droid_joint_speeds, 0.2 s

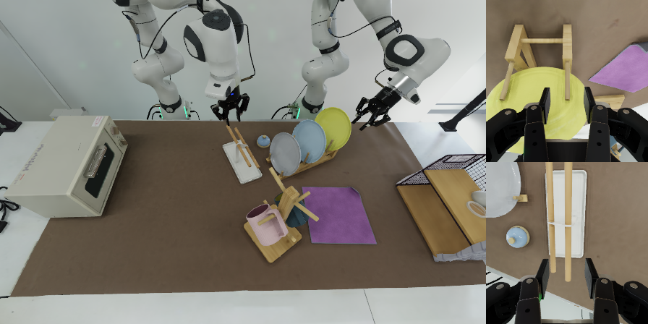R joints 35 -6 4 -115 7 111 15, 396 -50 246, -3 10 -99, 38 -92 -11, 42. L joints 18 -33 7 -151 -34 112 -71, 366 468 195, 23 -53 -82, 91 41 0, 41. Camera 986 -42 792, -59 4 -81, 3 100 3

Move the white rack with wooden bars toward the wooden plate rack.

[0.00, 0.01, 0.00, 0.00, 0.00, 0.00, 0.00, 0.53, 0.00, 0.00, 0.00, 0.00, 0.00, 0.00, 0.00, 0.52]
